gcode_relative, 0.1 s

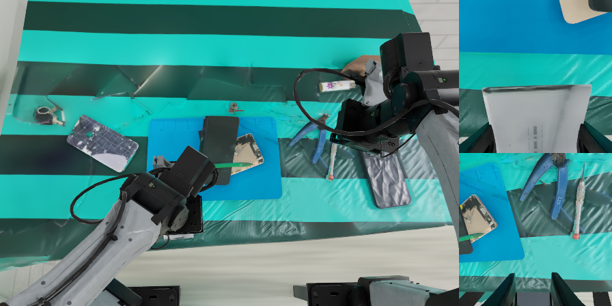R 286 -177 171, 14 27 -95, -19 -94 -29, 25. L 166 127 57, 7 2 -100, 5 -100 -2, 58. Camera 53 27 814, 31 -1 -95, -2 -100 0

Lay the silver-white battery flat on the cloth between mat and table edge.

T1 G91 G1 X0.0 Y0.0 Z0.0 A0.0 B0.0 C0.0 S25.8
T2 G91 G1 X-0.8 Y1.3 Z-4.6 A0.0 B0.7 C-0.1 S16.6
